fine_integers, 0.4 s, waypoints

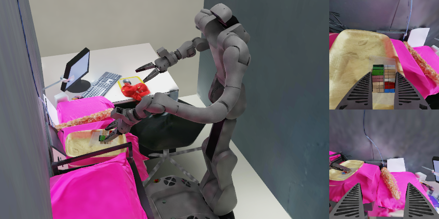R 232 -252 206, 93 2 -36, 2 -100 1, 119. L 528 59 76, 58 -44 -69, -36 -89 27, 63. Base. Camera 805 1584 1276, -30 -77 -56, -93 37 0
23186,-25219,20629,-25848,-375,-17793,11918,52797,5941,7611,25541,-3424,9585,6338,0,0,0

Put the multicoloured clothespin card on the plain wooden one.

23188,-25218,20624,-25851,-372,-17786,11899,52661,5919,7136,25629,-3489,9552,7838,-6,3,-2
